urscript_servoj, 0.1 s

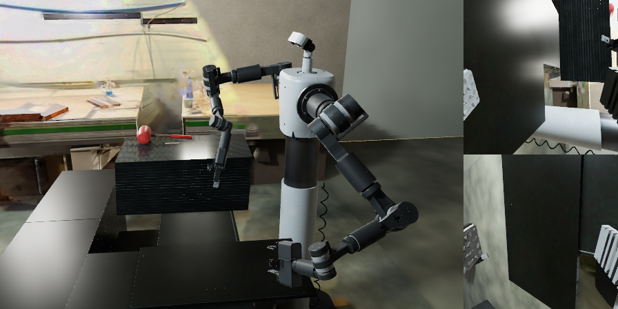R joints -9 91 -17 -89 52 36 117, 415 81 278, 26 64 -72, -2 -74 -67, 79. L joints -50 -58 60 -100 -115 79 23, 248 541 168, 41 -84 -36, -3 -41 91, 79. Camera 534 1775 1031, -10 -93 -34, -99 11 0
servoj([-0.1548, 1.5798, -0.2897, -1.5616, 0.9037, 0.6310, 2.0481]) # right
rq_move(3) # right
servoj([-0.8708, -1.0132, 1.0506, -1.7382, -1.9984, 1.3765, 0.3965]) # left
rq_move(2) # left

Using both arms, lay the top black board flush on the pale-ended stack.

rq_move(0) # right
servoj([-0.6843, -1.2053, 1.1477, -1.7398, -2.1590, 1.2556, 0.5859]) # left
rq_move(0) # left
